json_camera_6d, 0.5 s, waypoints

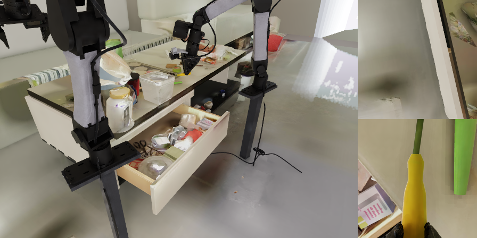R 37 -227 1080, -22 86 46, -29 -51 81, 14. L -440 -226 646, -32 56 77, 74 -35 57, 94. Camera 458, 0 -85 -53
{"right": {"position": [0.037, -0.227, 1.080], "rotation": [-0.932, -0.043, -0.359, -0.288, -0.511, 0.810], "gripper": 0.014}, "left": {"position": [-0.440, -0.226, 0.646], "rotation": [-0.585, -0.754, 0.300, 0.744, -0.351, 0.569], "gripper": 0.094}}

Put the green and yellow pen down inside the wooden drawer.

{"right": {"position": [0.137, -0.196, 0.993], "rotation": [-0.961, -0.243, -0.133, 0.026, -0.556, 0.831], "gripper": 0.000}, "left": {"position": [-0.440, -0.227, 0.646], "rotation": [-0.584, -0.754, 0.299, 0.744, -0.351, 0.568], "gripper": 0.094}}
